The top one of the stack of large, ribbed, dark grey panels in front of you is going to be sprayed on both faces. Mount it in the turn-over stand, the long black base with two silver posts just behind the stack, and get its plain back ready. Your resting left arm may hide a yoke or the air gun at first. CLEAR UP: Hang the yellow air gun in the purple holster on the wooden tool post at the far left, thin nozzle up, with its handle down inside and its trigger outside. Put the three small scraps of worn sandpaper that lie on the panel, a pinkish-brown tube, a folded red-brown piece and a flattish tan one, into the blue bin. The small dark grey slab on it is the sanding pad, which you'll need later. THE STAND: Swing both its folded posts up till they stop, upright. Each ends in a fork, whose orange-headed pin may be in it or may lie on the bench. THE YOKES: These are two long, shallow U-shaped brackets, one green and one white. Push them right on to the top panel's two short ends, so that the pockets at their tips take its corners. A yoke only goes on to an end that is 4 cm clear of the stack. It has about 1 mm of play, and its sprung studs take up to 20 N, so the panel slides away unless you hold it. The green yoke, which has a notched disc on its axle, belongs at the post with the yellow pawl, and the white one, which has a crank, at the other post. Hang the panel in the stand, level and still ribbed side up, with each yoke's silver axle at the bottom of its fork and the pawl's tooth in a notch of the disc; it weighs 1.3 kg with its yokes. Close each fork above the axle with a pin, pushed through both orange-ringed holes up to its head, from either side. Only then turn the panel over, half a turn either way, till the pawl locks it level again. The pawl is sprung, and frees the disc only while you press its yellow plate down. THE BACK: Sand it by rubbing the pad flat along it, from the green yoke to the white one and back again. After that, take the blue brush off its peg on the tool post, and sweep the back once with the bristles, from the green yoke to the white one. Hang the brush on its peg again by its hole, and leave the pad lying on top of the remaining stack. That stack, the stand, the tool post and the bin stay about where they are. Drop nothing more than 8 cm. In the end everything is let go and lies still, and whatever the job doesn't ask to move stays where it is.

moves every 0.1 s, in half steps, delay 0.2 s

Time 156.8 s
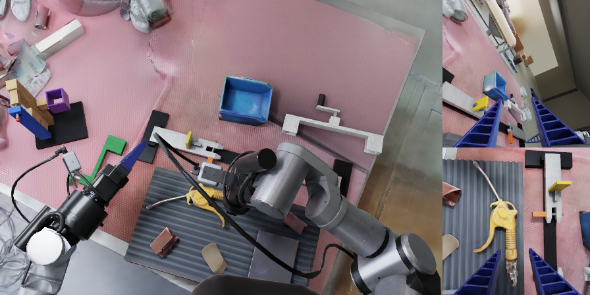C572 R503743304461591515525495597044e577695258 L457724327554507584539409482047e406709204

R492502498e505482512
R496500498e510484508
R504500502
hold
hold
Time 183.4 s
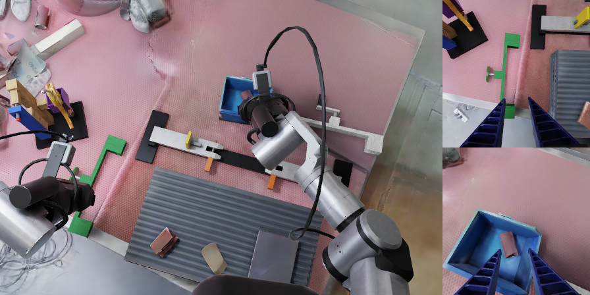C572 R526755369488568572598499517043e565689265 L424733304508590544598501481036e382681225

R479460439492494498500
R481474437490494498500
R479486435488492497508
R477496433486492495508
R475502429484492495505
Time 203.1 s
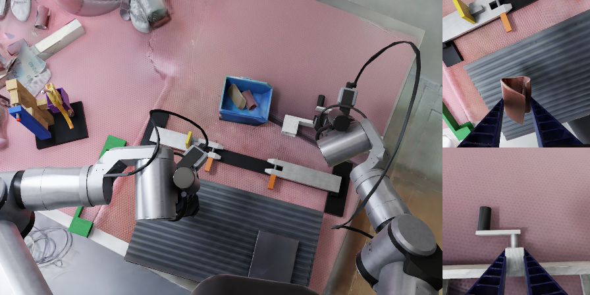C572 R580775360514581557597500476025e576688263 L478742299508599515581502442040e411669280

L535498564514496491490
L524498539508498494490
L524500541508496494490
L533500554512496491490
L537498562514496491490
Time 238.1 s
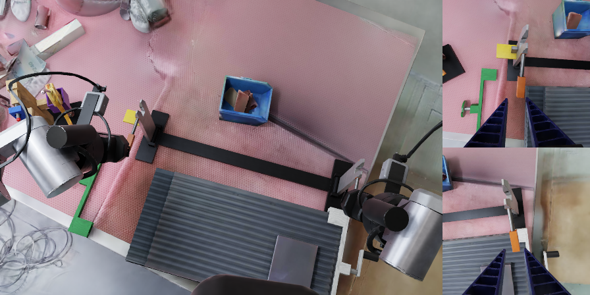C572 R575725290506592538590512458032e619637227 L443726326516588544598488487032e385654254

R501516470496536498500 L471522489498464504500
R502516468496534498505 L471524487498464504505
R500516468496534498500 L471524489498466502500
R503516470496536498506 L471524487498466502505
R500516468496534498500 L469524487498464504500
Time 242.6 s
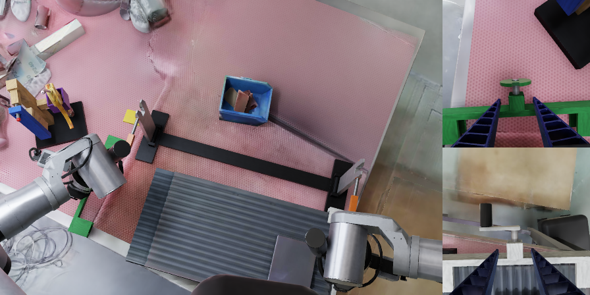C572 R576761259533594491474500404051e611662247 L410769317455588515531499595051e398681263

R500512500 L500514500
R500512500 L502512500
R500512500 L500512498
R500512500 L502512498
R500508500 L502510498
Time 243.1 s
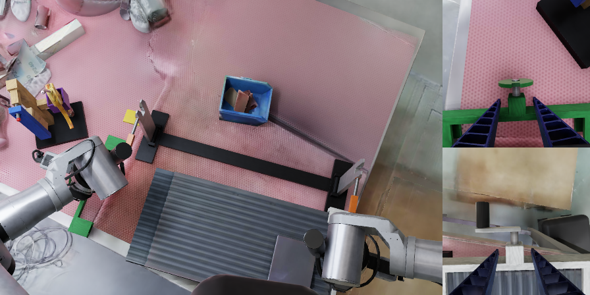C572 R576764259533594491474500404051e610664247 L410772317455588515531499595051e399683263

R502502500500500498460 L502504500498500500460
R502500502500500498460 L500502500498500500460
R500500502500500500464 L502500500500500500463
R500500500500500500476 L502500500500500500476
R500500502500500500476 L502500500500500500476
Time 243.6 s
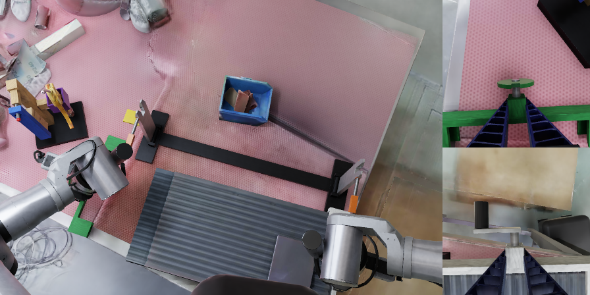C572 R576765259534594491474500404025e610665247 L409774317455588514530500595025e399684263

R500500502500500500476 L502500500500500500476
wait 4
R500496500
R500492500
R500482500
R502472502
R502480504
R500492504
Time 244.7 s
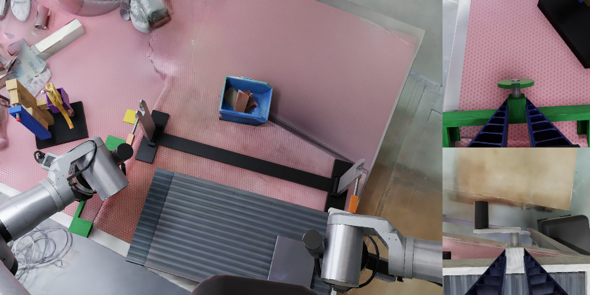C572 R576763259533594491473500404025e610664248 L410774317455588514530500595025e399684264

R482496509 L502492500
R465496514 L502484500
R453498518 L498466496500500498490
R453498520 L498452492
R453498518 L501466472498496490490
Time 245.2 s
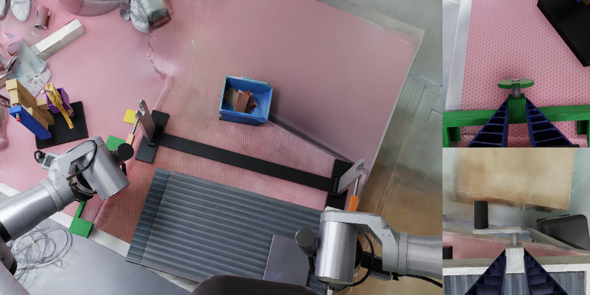C572 R570762260534593490473499404025e606666252 L410769316456589514531500595025e397682262

R451498520 L508486452495494484490
R453498520 L507496446495494486490
R457498520 L516498451497496486490
R471498515 L509498472500498492490
R475498513 L515498487
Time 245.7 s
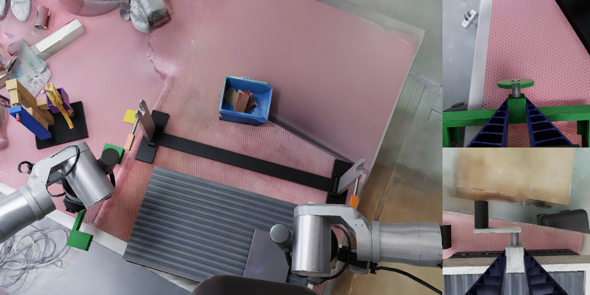C572 R559763263534594490473500404025e598670258 L413766305466593509527500596025e392677258

R473498511 L524500493
R469498514 L528500493
R479498511 L516500495
R479498511 L506498500
R479496511e481492517
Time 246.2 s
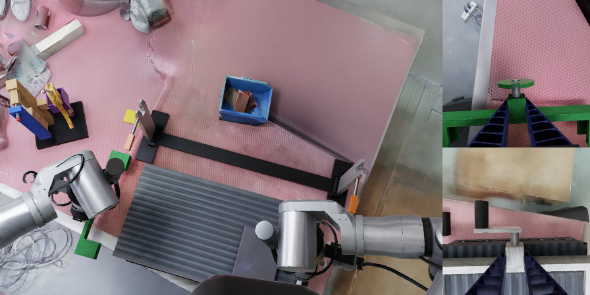C572 R555763264535593490473500404025e594671261 L418767303467594509526500596025e391678258

R477498511e481490517
R484498509
R484498507
R482498507
R480498509
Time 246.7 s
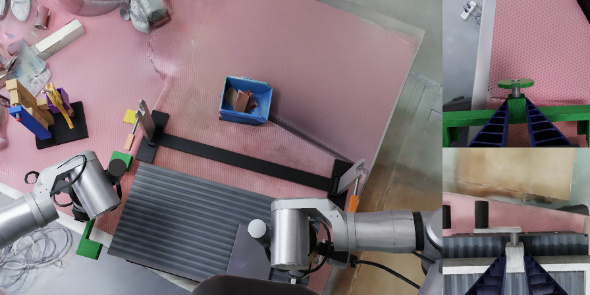C572 R552763265535593490473500404025e591671263 L418766303466594509527500596025e392678258

R484498509
R486498507
R488498507e492490506
R488498507e492490506
R488496507
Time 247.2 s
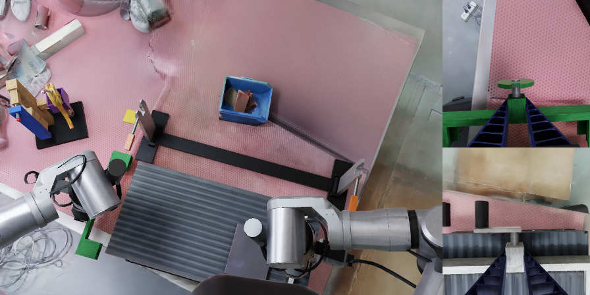C572 R551763266535593490473500404025e590671264 L418766303466594510526500596025e392678258

R490496504
R492498504
R492498504
R492498504
R492498504 L502502500498500498490
R492498504 L504502500
R492498504 L510502502
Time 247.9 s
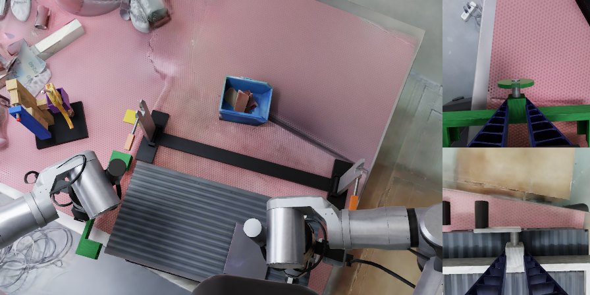C572 R550763266534593490473500404025e589670264 L418766303467594509527500596025e392678258

R494498504 L518502499500500496490
R494498504 L518504497
R494498504 L518504495
R494498504 L516502495
R494498504 L516502495
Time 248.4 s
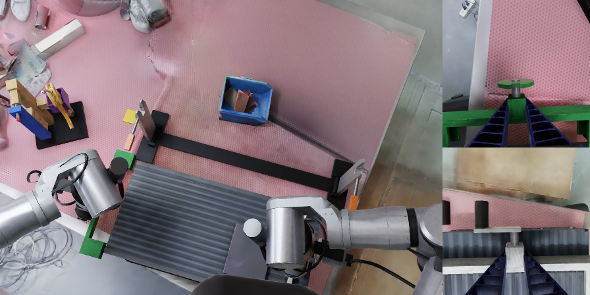C572 R550763266534593490473500404025e589670264 L421766303468594509526499597025e393679259

R494498504 L516504493
R494498504 L516504493
R494498504 L508502496
R494498504 L506502496
R494498504 L504504496
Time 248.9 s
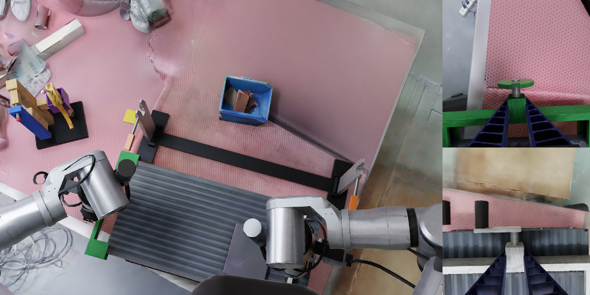C572 R550763266534593490473500404025e589670264 L423766302468594509526499596025e394680259

R494498504 L504504496
R494498504 L504504496
R494498504 L504504496
R494498504 L504504496
R494498504 L504504496
R494498504 L502502498
R494498504
R494498504
R494498504
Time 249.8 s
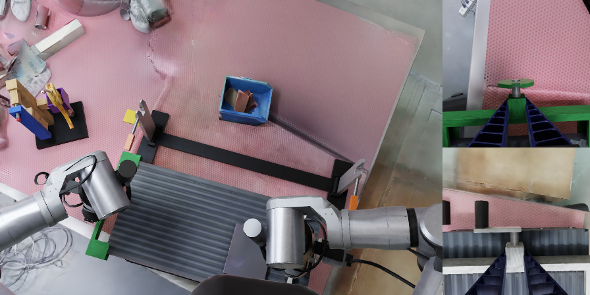C572 R550763266534593490473500404025e589670264 L424766302468594509526500596025e394680260

R494498504 L502500498
R494498504
R494498504 L504500498498500500490
R494498504 L506498498
R494498504
R494498504
R494498504
R494498504
R494498504
R494498504
R494498504
R494498504
R492498504 L504500500
R490498504 L510500500
R488498507 L532502496500500496490
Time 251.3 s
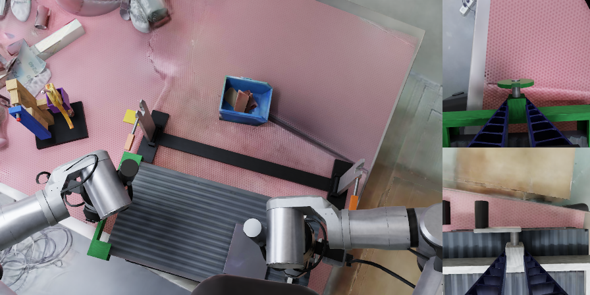C572 R550763266534593490473500404025e589670265 L425766302468594508526501596025e395681260

R488498507 L542502492
R486498507 L546502494500502494490
R486498507 L548504494500506492490
R486498507 L548504496500504492490e513496517
R488498507 L536502494e511492519
